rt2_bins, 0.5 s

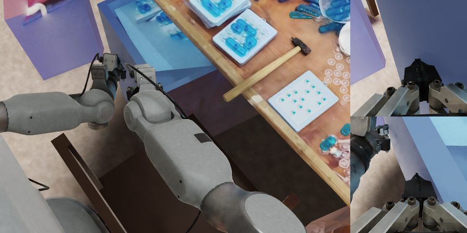R 407 256 -166, 29 53 -80, 88 -48 0, 0. L 430 465 -314, 55 62 -56, 75 -66 0, 0. Camera 171 -198 777, 24 32 -92, 80 -60 0

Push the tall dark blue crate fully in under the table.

0 131 126 129 129 128 128 255 132 126 129 129 129 130 255
